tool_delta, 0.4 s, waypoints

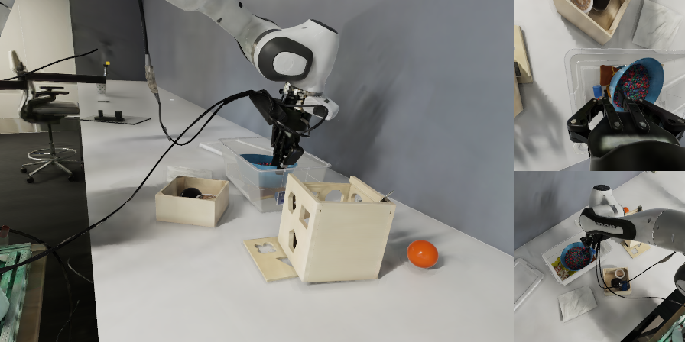R 69 262 851, -19 96 23, -33 -28 90, 29. Camera 356, 2 31 95, 100 -5 0

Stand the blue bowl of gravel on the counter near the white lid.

R494501508499500499501
